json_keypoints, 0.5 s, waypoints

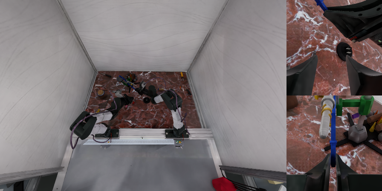R 410 63 96, 49 87 -6, 87 -49 3, 8. L 298 113 119, 87 -44 -23, -22 -76 61, 45. Camera -178 4 964, 51 -1 -86, 0 -100 1
{"right": {"points": [350.6, -40.9, 102.5, 397.9, 70.0, 95.4, 422.1, 56.3, 96.1]}, "left": {"points": [194.1, 165.3, 147.0, 291.2, 88.1, 138.7, 305.3, 137.3, 99.0]}}

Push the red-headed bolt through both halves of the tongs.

{"right": {"points": [350.6, -40.9, 102.5, 401.3, 68.1, 95.5, 418.7, 58.2, 96.0]}, "left": {"points": [167.3, 152.2, 148.4, 262.8, 79.9, 115.3, 282.7, 140.8, 103.5]}}
